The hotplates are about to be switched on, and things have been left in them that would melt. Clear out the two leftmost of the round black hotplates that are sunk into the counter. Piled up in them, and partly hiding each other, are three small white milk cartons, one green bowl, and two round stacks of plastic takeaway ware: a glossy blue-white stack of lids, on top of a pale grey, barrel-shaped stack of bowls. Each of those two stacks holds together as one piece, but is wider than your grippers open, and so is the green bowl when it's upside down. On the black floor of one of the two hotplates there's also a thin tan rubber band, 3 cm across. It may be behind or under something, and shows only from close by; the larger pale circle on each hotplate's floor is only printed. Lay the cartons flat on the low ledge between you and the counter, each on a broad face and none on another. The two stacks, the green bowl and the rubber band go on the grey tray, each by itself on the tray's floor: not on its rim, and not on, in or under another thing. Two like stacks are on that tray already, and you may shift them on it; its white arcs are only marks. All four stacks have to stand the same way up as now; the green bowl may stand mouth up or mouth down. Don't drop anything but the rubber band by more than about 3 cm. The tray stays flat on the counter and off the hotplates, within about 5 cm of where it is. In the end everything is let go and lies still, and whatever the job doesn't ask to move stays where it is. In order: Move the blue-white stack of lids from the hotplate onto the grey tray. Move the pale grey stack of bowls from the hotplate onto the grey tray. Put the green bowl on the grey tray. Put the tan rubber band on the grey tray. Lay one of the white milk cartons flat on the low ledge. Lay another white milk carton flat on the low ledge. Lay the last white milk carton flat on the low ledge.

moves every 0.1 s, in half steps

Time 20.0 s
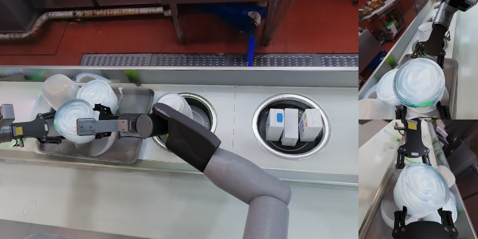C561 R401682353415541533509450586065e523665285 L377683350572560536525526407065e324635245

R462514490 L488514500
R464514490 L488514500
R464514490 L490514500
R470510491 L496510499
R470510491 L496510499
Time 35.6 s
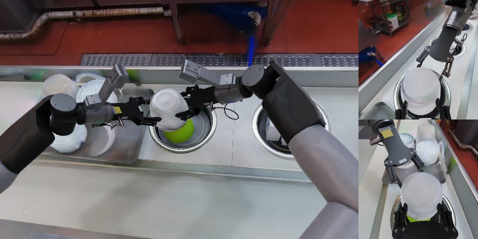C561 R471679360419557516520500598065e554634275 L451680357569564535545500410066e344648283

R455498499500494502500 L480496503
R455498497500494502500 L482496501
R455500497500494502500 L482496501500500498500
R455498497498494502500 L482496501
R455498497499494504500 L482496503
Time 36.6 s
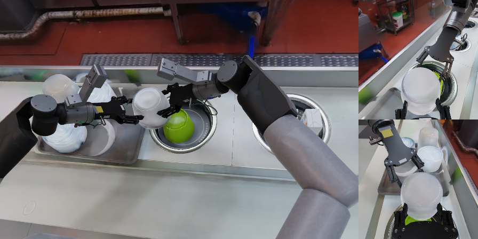C561 R456680363419557514516500599065e545634282 L437681360567564537548501412066e338645276

R455498497498494502500 L482498503
R455498497500494502500 L482498501502500498500
R455498497501494504500 L480498501
R455498497499494504500 L480498503
R455498497498494502500 L480498503500500498500
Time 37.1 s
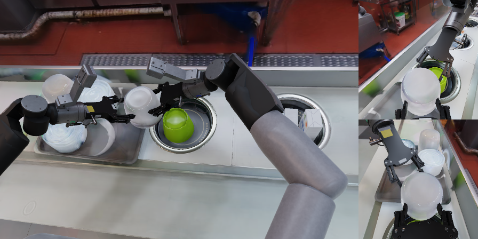C561 R449681365418557512515500599065e539635286 L430681362567564539549501413066e336644272

R455498497500494502500 L482498501
R457498497500494502500 L482498501
R457498497500494502500 L482498503500500498500
R457498497500494502500 L482500503
R455500497500494502500 L482500503
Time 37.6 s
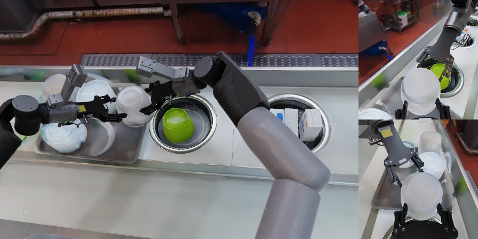C561 R442681367419557511513500599065e533635289 L423682363566564540551501414066e334643270

R455500497499494504500 L480500503500500498500
R457500497499494504500 L482500503
R457500499500494502500 L483500505
R455500497500494502500 L481500505502500498500
R466498493500494502500 L492498501
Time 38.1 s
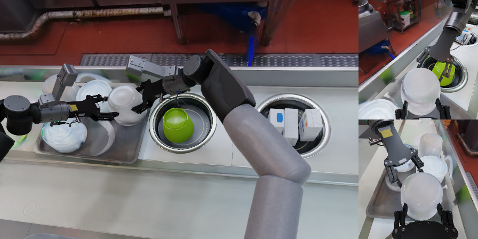C561 R435682369418557510512499599065e525637292 L416682365565563541553501415066e332643267

R474510490498494502500 L500510498
R478520491498494502500 L504520497
R476528490 L502528498
R476528490 L502528498
R474528490 L500526498
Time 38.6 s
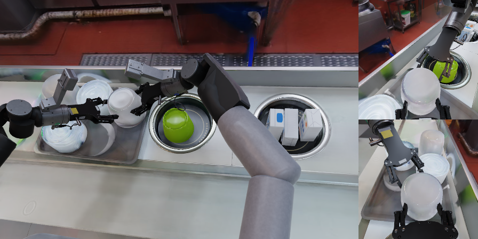C561 R433688370418557509511500599065e522639292 L414688366565563541553501415066e332644267

R474528490 L500526498
R478520489 L502520498
R482514489 L508514497
R484510488 L510510496
R497506494500496502505 L504504497500502498505
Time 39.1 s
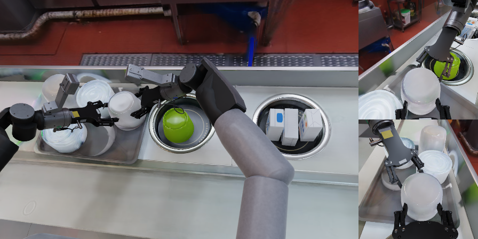C561 R431692370418556508510500599066e520641293 L413692366566563541553501415066e332644266

R508502499500496502505 L496498499500502498505
R517500505 L488498500
R518502509 L484498503
R509492505 L492488503
R502480498 L498474502
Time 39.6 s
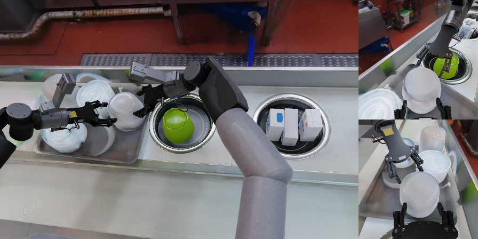C561 R434691371417556507509500600069e519641293 L411691366566563540552500415070e332644266

R500470498 L500466502
R500466500 L500464502
R500466500 L500466500
R500466500 L500466500
R500466500 L502466502
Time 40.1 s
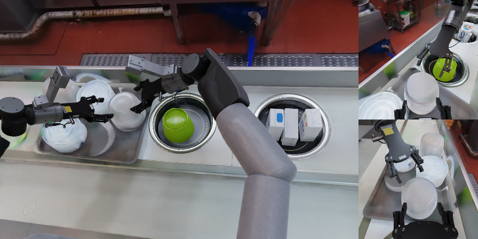C561 R434683371418556507509500600069e520638293 L411684366566563540552500415070e331642266

R500468500 L502466502
R502468500 L502466502
R502468498 L502466500
R500468498 L502466500
R500466500 L502466500
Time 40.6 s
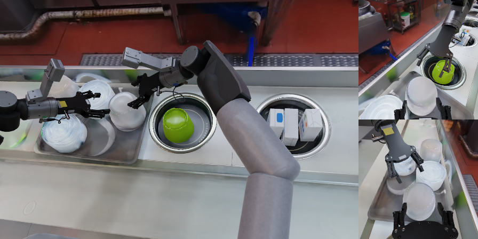C561 R434676371418556507509500600069e521634293 L411676366566563540552500415070e331641266

R500466500 L500464502
R500466500 L500464502
R500468500 L500464502
R500468500 L502468502
R500480500 L502480502
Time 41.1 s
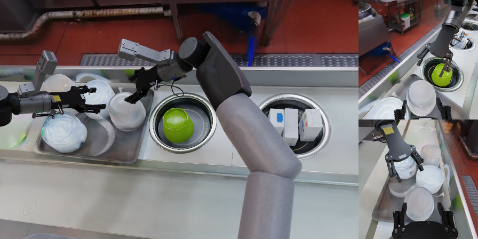C561 R434669371418556507509500600069e521631293 L411669366566563540552500415070e331639266

R500492500 L502492502
hold
hold
R526516500e515504495
R597558498503498493500e554508485
R680614486502500488500e598514467
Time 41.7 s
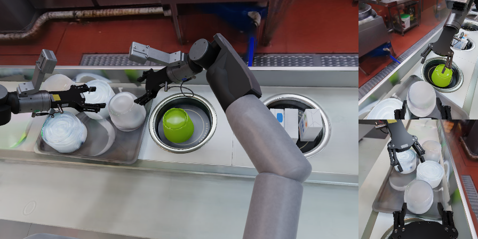C561 R445675370418557507506497600069e527631291 L411669366567563541552500415070e332639267

R727646462498502486500e621518449
R717644438492500487500e612518443
R646600441493500493500e574514455
R562544471e533506478
R512512490
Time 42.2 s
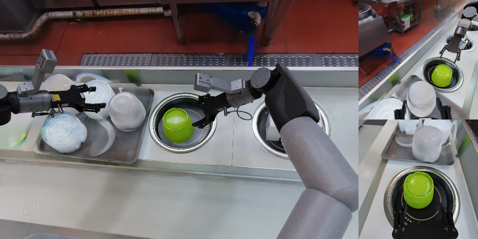C561 R481698361422563505507500600069e546634282 L411669366567563541552500415070e332639267

hold
hold
hold
hold
L508502499e503498504
L532510497500504500500e506496513
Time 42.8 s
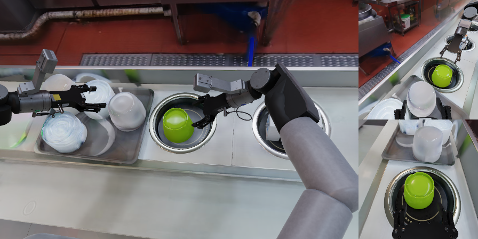C561 R480698360422563505506500600069e546634281 L412669366567563540552500414070e332639268

L564522493502510502500e514492524
L589532487502516502500e520486535
L604540479500518502500e525480542
L605546474501516504500e530472544
L600552469501514508500e532464545
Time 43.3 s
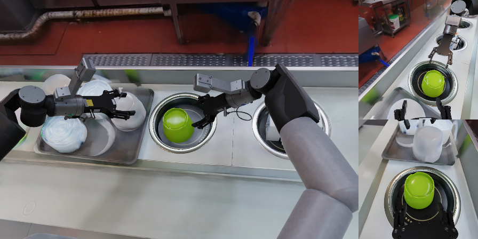C561 R480698360422563505507500600069e546634281 L435678362570563533542502409070e338634276

L586556467502512510500e533458541
L568556468502510512500e535454537
L546554474502506512500e534456531
L529548479502504512500e528460524
L514538486502502510500e523468516
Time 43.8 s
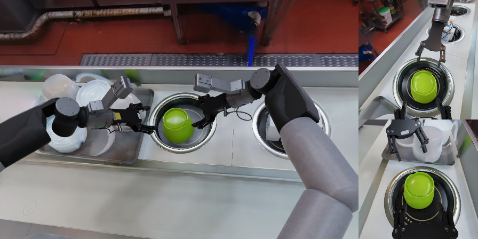C561 R480698360422563505507500600069e546634281 L448691356566569530536506407070e345625284

L505522493501500506500e514478510
L502508498e507490503
hold
hold
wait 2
R496506501 L506510499
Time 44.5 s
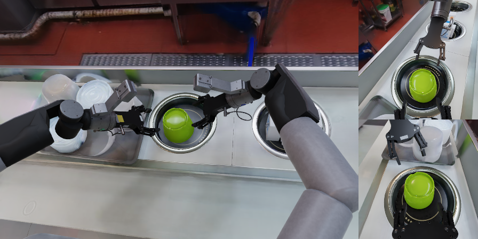C561 R480698360422563505507500600069e546634281 L448693356564570531536508407070e347622285

R490512500 L510522500
R488516498 L512532500496500501500
R485518496 L511534502
R485518496 L511530502
R487512496 L506520501
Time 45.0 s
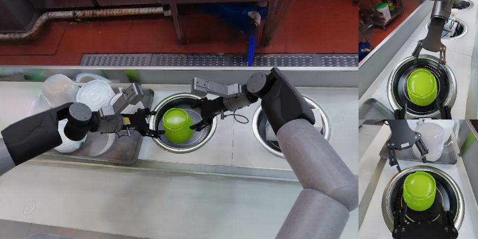C561 R478702360422563506507500600069e545636282 L451699356564571530536507407070e350624288

R488510498 L506520501
R488514498 L511524502
R485518496 L512532502
R485518496 L512532502498498500500
R483516497 L512532502
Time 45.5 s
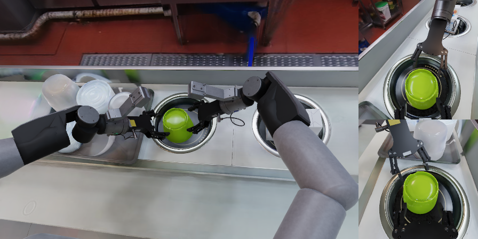C561 R475705360422563506507500600069e544637283 L454705357564571530537506407070e352626291

R489510498 L508520499
R485504496500500500494 L512510500498500498494
R477500498500500500494 L519502505500500498494
R483498497e491488506 L515500504
R492494499e493486505 L506496501
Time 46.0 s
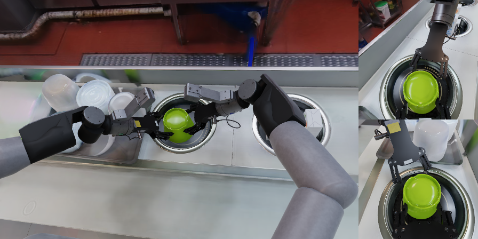C561 R473707359422563506508500600064e544637283 L457706357564570530537506407065e355627293

R493482497 L504484499
R494470499 L502472500
R494462501 L502464502
R496462501 L502462502
R498462500 L500466502
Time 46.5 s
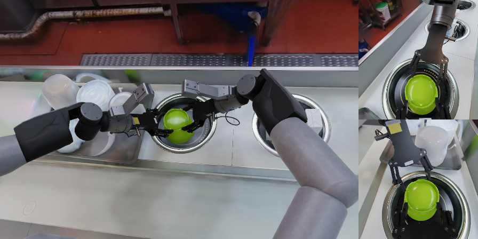C561 R472701359422563505507500600064e544633283 L457700357564570530537506407064e354625292

R498462502 L500466502
R498468502 L500474500
R500470502 L498474500
R500468500 L498470500
R498462502 L498466502
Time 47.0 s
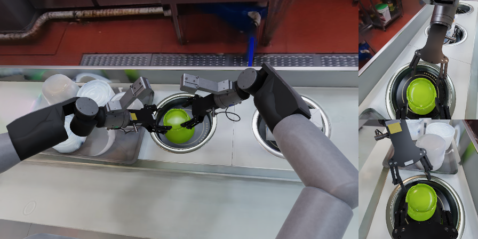C561 R472694359422563505507500600064e545630282 L457694357564570530537506407064e353622291

R498462502 L500466502
R498462502 L498466502
R498462500 L500466502
R498468500 L498472502
R498482502 L500484500
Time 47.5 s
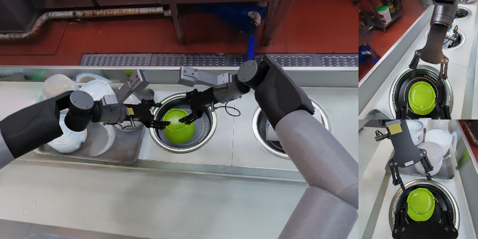C561 R472687359422563505507500600064e546627281 L458687357565570530537506407064e353620290

R500492500 L498494500
R500494500
R500494502
R498494502
R498494502
R498496500
hold
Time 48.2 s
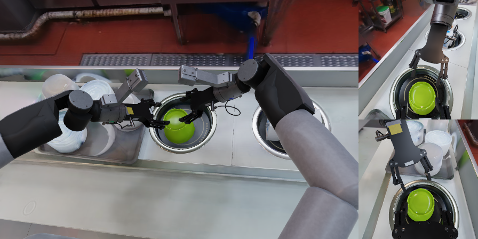C561 R472687359422563505507500600064e546626281 L457687357565570530537506407064e352620289

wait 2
R502510500500498500505 L498512498498500500505
R506522501500498502505 L496524499498500498505
R508532501 L494532499497500496500
R510536498 L489536498
R508536501498500502500 L490536500495500497500
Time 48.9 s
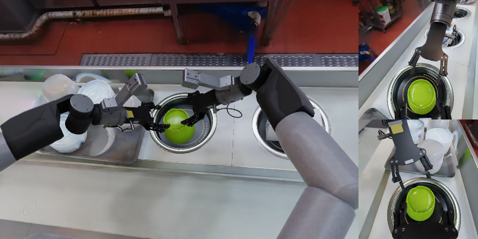C561 R473691359421561505506499600068e546629282 L457691357566569528536504407069e352622289

R510536500 L492536499
R510536498498498502500 L490536500497498496500
R506524499 L494524499
R502526500 L496526499
R498526498 L500526502
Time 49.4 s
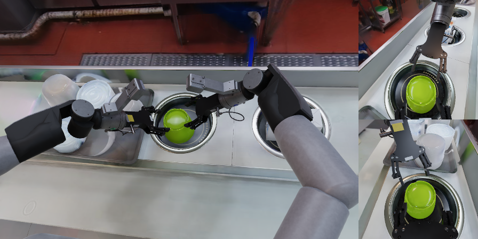C561 R474697360420560504505500600068e544633283 L456697357568568528537502407069e351625290

R500530498 L500530500
R500528498 L502528500
R500526498 L502526500
R500524498 L500524500
R502522498 L500522500498500500500
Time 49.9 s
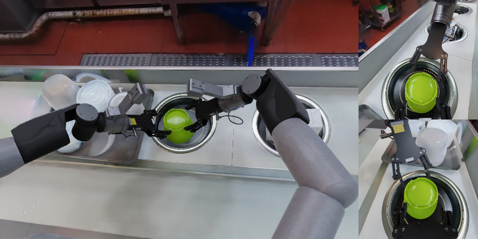C561 R474702359420560504505500600068e543635283 L456702357568568528537501407069e352627291

R502520500 L500520500
R500518500 L502518498
R500518498 L502516498
R502518498 L502516500
R502516498 L500516500
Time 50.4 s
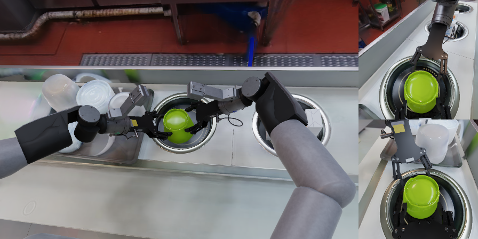C561 R474705359420560504505500600068e543637284 L456705357568568527537501407069e353628291

R500514500e493498505 L500514500
R500512500e493496505 L500512500
R502510500 L502510500
R500504500500500500495 L504508499500500500495
R498502500500500500495 L506506501500500500495
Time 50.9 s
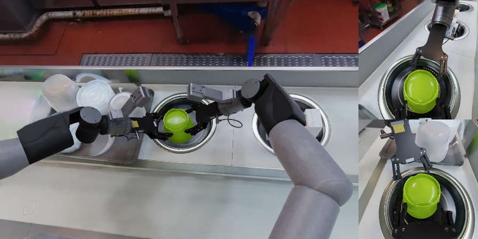C561 R473706359420560504505500600066e542637284 L456707357568568527537501407066e353629292

R496502499 L506506501
R494504499 L506504501
R493504497 L506502501
R493502497 L508502501
R491502495 L510502500
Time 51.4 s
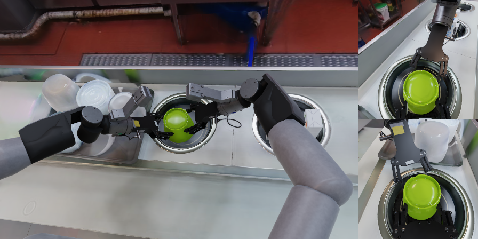C561 R473707360420560505506500600064e542637284 L457707357568568528537501407065e354629292

R489502494 L512502498
R487502492 L514502498
R484502490 L513502496
R486502490 L511502494
R486502488 L511502494
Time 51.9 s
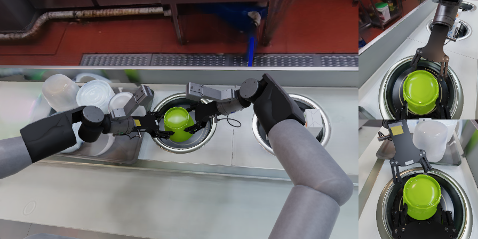C561 R473707360421561506507500600065e542636284 L457707358567568528538501407065e355629293

R486502488 L511502494
R486502488 L511502494
R486502488 L511502494
R486502488 L511502494
R484502488 L511502492
R484502488 L511502492
R486502488 L511502492
R486502488 L511502492
R484502488 L511502492
R484502488 L511502492
R486502488 L511502492
R484500487 L511500494
R482498487 L513498494
R482486487 L513486494
R482476487 L513474494
R482466489501494504500 L513464496
R484468490501496504500 L514462498
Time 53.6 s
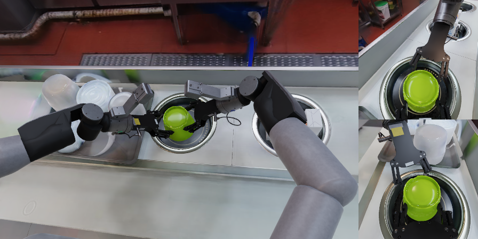C561 R473703360421561506507500600065e543634284 L457704358566570528538501407065e355628293

R484480490 L514472498
R484490490 L514484498
R484494490 L513488496
R484496490 L513488496
R484496490 L514488498
R484496490 L514488498
R484496490 L514488498
R484496490 L514488498
R484496490 L514488498
R484496490 L514488498
R484496490 L514488498
R484496490 L514488498
R484496490 L514488498
R482484491 L512476496
R482472489 L512464496
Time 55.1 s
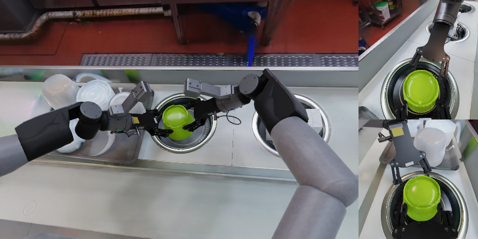C561 R473700360421561506507500600065e544633283 L457702357566570528538501407065e354627292

R482464491 L512456496
R482464491 L512456496
R482466489 L512458496
R482466489 L512456496
R482466489 L512456496
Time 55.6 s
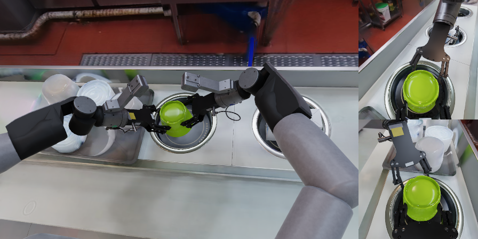C561 R472693359421561506507500600065e545629282 L457695357566570528538501407066e352624290

R482476491 L512466496
R475484484 L503474491501506496500
R465488475498500502500 L495478485501508496500
R461488474 L491478481501508496500
R461488472500500502500 L490480479501508496500
